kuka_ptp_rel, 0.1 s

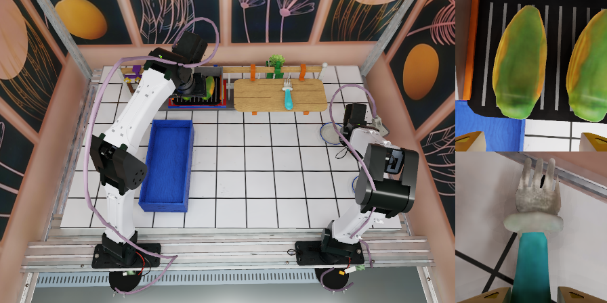R joints -13 96 53 -22 29 45, 336 -463 54, 25 -56 -79, -90 -43 2, 26. L joints -29 118 131 -76 -14 -28, 436 112 249, 50 1 -87, 4 -100 1, 48. Camera -164 1 945, 48 0 -88, -1 -100 0

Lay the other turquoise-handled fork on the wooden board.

R: PTP_REL {A1 -0.02, A2 -0.51, A3 2.15, A4 -2.71, A5 0.02, A6 -0.06}
R: GRIP(8.8)
L: PTP_REL {A1 0.52, A2 -0.46, A3 -0.35, A4 0.10, A5 -0.15, A6 0.38}
L: GRIP(49.0)
